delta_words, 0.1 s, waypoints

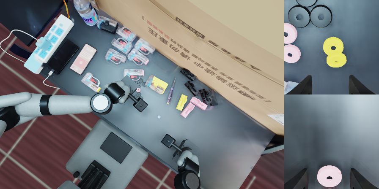R 164 820 -179, -1 100 0, 59 1 81, 35. L -81 787 75, 0 100 1, -68 1 -74, 32. Camera 834, -1 100 8, 100 1 0

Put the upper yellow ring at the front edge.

R right 1 up 15 tipaway 0 open 2 L left 2 down 15 near 5 tipnear 1 tipleft 1 close 1
